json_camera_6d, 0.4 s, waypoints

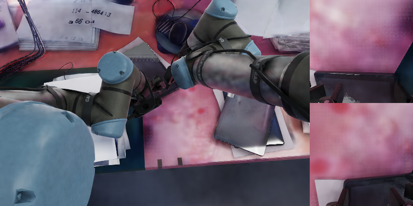R 64 -67 916, -36 59 72, -72 31 -62, 61. L -19 -19 896, 24 22 95, -86 50 10, 74. Camera 826, 0 -46 -89
{"right": {"position": [0.064, -0.067, 0.916], "rotation": [0.590, 0.745, -0.310, -0.722, 0.314, -0.617], "gripper": 0.061}, "left": {"position": [-0.019, -0.019, 0.896], "rotation": [0.449, 0.838, -0.309, -0.862, 0.498, 0.098], "gripper": 0.074}}

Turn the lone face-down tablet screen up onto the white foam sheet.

{"right": {"position": [0.059, -0.065, 0.915], "rotation": [0.590, 0.744, -0.313, -0.722, 0.314, -0.616], "gripper": 0.060}, "left": {"position": [-0.024, -0.017, 0.894], "rotation": [0.449, 0.838, -0.309, -0.862, 0.498, 0.097], "gripper": 0.073}}
